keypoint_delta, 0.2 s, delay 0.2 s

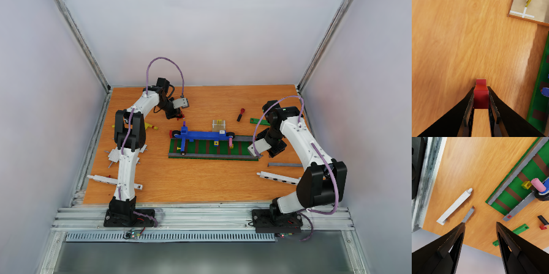R 254 792 416, -1 100 1, -56 -1 83, 52. L -138 906 692, 48 86 17, 26 5 -96, 18. Camera 944, 0 85 52, 100 0 0

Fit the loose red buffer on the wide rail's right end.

R500500500498500504503500496 L498480496495501507503504479
